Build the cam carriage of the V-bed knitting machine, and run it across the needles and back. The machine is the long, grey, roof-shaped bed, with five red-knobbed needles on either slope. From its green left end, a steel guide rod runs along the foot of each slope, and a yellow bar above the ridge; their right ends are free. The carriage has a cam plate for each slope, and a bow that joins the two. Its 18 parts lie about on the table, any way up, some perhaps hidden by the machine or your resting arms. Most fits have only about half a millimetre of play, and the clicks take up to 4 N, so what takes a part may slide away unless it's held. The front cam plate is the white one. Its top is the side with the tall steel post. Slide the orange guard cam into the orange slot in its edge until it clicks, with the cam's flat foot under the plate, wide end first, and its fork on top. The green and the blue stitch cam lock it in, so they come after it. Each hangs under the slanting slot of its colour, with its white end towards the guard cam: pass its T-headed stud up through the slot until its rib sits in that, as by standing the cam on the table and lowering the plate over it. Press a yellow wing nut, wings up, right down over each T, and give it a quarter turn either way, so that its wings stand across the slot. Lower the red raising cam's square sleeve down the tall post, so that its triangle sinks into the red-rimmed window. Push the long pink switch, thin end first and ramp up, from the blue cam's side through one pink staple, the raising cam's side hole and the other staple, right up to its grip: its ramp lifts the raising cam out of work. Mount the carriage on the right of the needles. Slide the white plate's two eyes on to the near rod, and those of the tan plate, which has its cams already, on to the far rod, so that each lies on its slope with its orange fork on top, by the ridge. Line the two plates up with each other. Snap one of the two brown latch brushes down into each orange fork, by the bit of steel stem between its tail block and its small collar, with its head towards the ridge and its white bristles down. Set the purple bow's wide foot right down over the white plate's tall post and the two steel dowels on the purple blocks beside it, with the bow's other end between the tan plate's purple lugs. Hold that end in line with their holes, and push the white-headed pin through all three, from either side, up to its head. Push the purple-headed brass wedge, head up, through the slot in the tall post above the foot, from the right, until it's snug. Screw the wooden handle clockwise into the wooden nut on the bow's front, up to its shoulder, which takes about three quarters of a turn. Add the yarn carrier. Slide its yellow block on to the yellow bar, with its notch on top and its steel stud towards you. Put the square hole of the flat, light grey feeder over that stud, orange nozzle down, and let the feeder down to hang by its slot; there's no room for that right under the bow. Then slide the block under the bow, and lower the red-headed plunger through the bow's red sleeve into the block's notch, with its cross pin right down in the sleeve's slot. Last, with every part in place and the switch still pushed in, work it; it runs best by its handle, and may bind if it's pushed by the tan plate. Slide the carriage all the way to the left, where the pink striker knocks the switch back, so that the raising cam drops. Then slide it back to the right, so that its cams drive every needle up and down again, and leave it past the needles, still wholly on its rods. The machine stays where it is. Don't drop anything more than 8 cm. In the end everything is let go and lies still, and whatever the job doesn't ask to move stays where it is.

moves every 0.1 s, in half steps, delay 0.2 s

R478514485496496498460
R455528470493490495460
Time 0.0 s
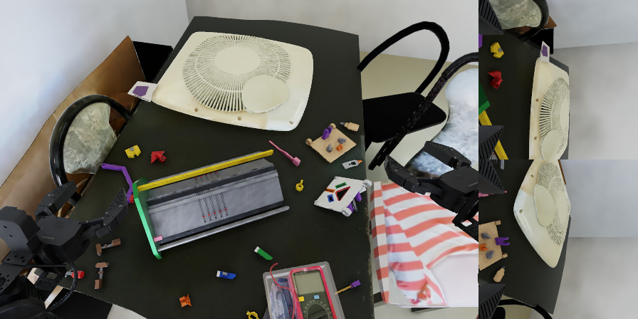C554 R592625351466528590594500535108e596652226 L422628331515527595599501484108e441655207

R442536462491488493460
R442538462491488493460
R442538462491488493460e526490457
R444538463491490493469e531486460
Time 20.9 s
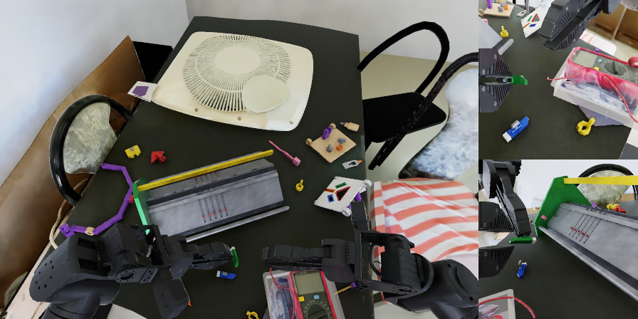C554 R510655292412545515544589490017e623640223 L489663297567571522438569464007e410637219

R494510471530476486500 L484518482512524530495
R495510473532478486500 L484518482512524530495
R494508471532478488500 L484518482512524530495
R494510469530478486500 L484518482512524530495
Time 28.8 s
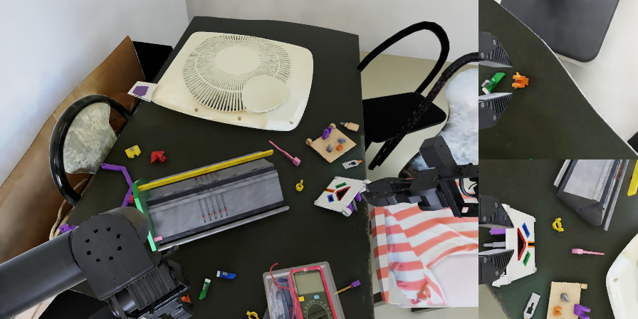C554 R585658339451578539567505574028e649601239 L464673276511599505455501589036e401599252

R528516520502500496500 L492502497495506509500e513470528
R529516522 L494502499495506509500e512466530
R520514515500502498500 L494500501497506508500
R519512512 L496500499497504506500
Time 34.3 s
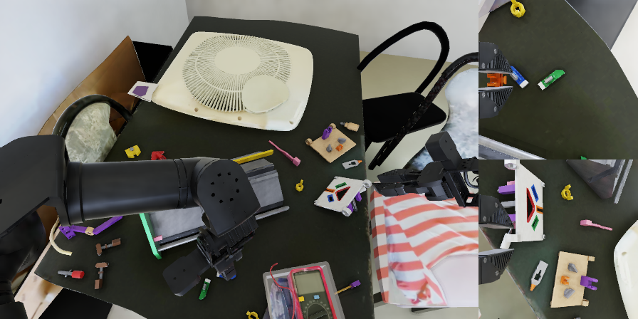C554 R595663347455579542568500573028e650599240 L489671294500600499439500579018e433570280

L556514539502486500490
L537510529502490500490
L528516520500492500490e525526511
L526520517500492500490e523534511
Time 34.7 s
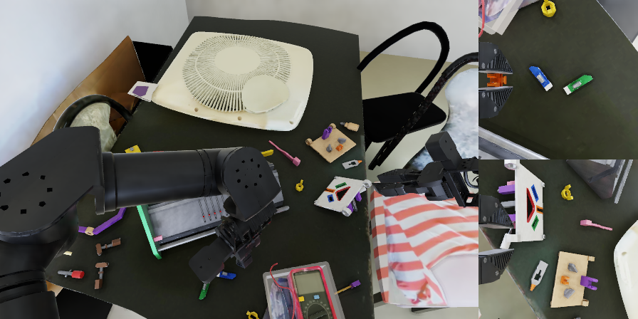C554 R595663347455579542568500573028e650599240 L498673301500600501433499574018e441573283

L527522511498494500490
L521516511498496500490
L517512510500496500490
L513510508500496500490
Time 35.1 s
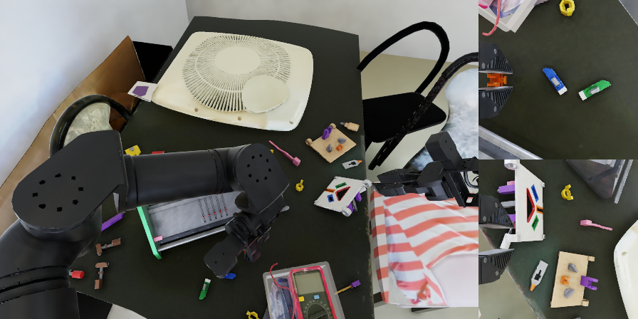C554 R595663347455579542568500573028e650599240 L502677304500600500430500571018e445577285

L511510505e506522503
L511510505500496500490e504526502
L514510502
L514508504498498498490
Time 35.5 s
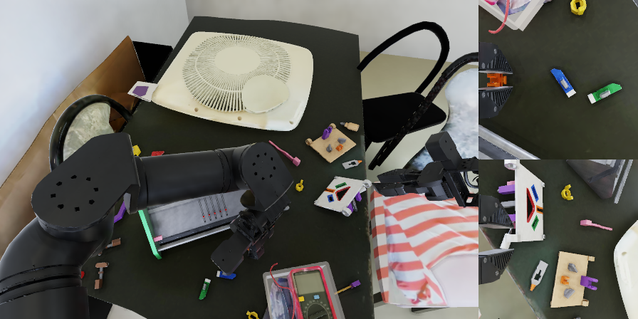C554 R595663347455579542568500573028e650599240 L504678305499600501428499569018e447579285

L510504503
L504500501
hold
hold
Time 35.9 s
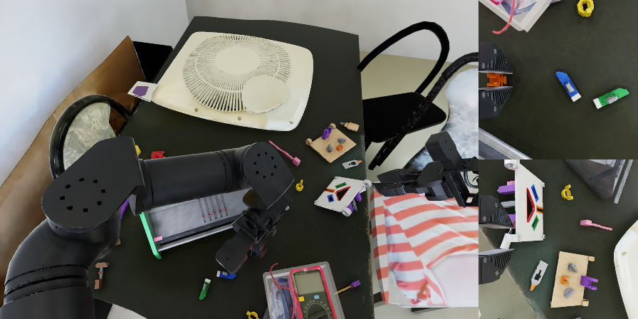C554 R595663347455579542568500573028e650599240 L505680306500600500427500568018e448581286

hold
L502506498
L500512498
L500510498
L500510498
L500514500498498502490
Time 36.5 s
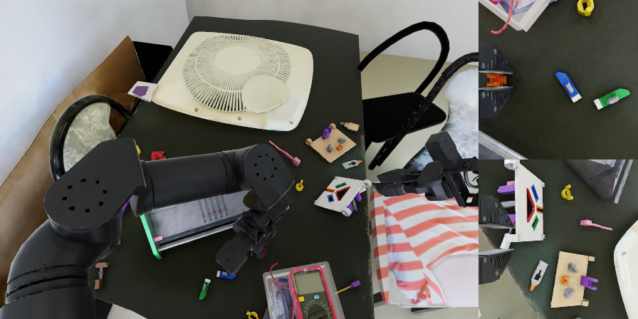C554 R595663347455579542568500573028e650599240 L505681306500600500427500569018e448582286

L500510500e502526500
L500504500e496522499
L502502496
hold
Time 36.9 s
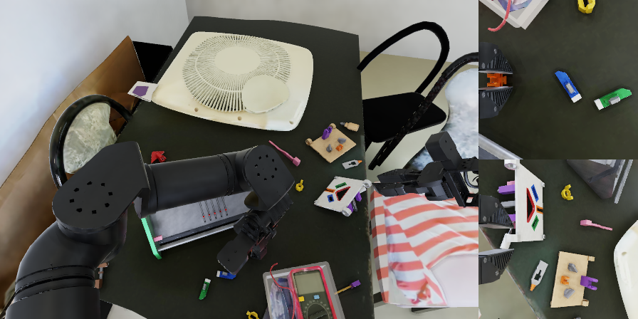C554 R595663347455579542568500573028e650599240 L505682306500600500427500568018e449585286

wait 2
L500500498500500500514
L502500500500500500514
L502500502500500500512
L502500502500500500506
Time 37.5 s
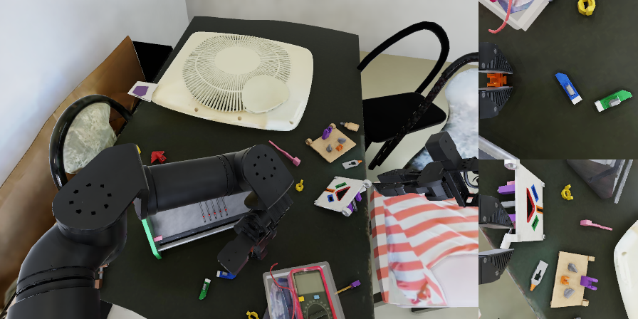C554 R595663347455579542568500573028e650599240 L506682306500600499427500568025e448585286

hold
hold
hold
hold
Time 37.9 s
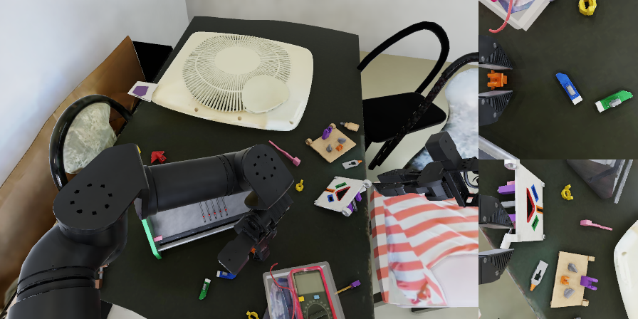C554 R594663347455579542568500573028e650599241 L506683306500600499427500568030e449585286

hold
R493510505
R489518509
R489518509
R491514509
R493512509
R495510507
